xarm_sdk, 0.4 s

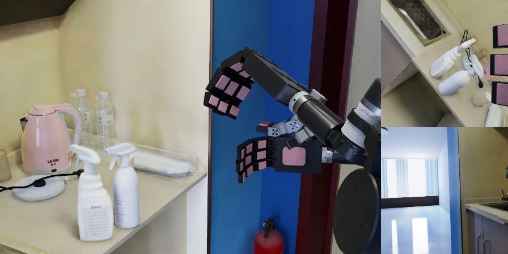R 415 -186 193, 46 51 73, 53 50 -68, 100, tips -34 87 166, 24 194 215, 20 221 190, 20 239 159. L 397 99 377, 26 -79 -56, -96 -15 -23, 61, tips -24 -97 158, -22 -159 171, -29 -182 148, -28 -200 120. Base. Camera 1 1112 757, 44 -83 -34, -88 -47 0
right.set_servo_cartesian([415.0, -185.8, 192.5, -43.0, -2.4, -44.4])
right.set_gripper_position(729)
right.move_thumb(-33.6, 86.5, 166.0)
right.move_index(24.2, 194.3, 214.5)
right.move_middle(20.0, 220.5, 190.4)
right.move_ring(19.6, 238.7, 159.0)
left.set_servo_cartesian([396.5, 98.7, 377.1, -157.3, -52.6, -99.5])
left.set_gripper_position(423)
left.move_thumb(-24.4, -97.2, 158.4)
left.move_index(-22.1, -159.2, 171.4)
left.move_middle(-28.6, -182.2, 148.0)
left.move_ring(-28.3, -200.4, 119.8)
base.move(0.0, 0.0, 0.0)

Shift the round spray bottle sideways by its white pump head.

right.set_servo_cartesian([419.1, -172.3, 176.6, -41.3, -2.6, -41.5])
right.set_gripper_position(726)
right.move_thumb(-34.2, 86.6, 165.2)
right.move_index(24.3, 194.4, 214.6)
right.move_middle(20.2, 220.6, 190.5)
right.move_ring(20.4, 239.1, 159.3)
left.set_servo_cartesian([396.9, 79.3, 371.1, -158.1, -57.8, -101.5])
left.set_gripper_position(417)
left.move_thumb(-25.1, -97.0, 158.4)
left.move_index(-22.2, -159.0, 171.2)
left.move_middle(-28.7, -182.0, 147.9)
left.move_ring(-27.8, -201.1, 120.3)
